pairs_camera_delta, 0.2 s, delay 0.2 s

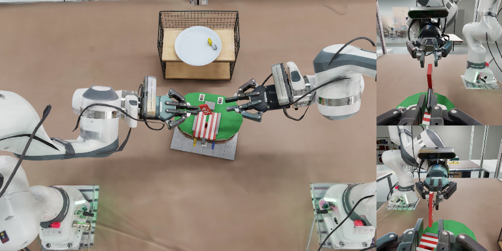R 128 -65 810, -96 12 27, -3 -94 33, 23. L 18 -45 833, 97 5 22, 2 94 -34, 8. Camera 1065, -3 -32 -95

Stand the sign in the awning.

R: position x=+3 y=+0 z=+1 rotation rx=+0.6 ry=+0.1 rz=+1.1 grip=+1 | L: position x=+5 y=-6 z=+13 rotation rx=+0.1 ry=-0.9 rz=-0.6 grip=-8
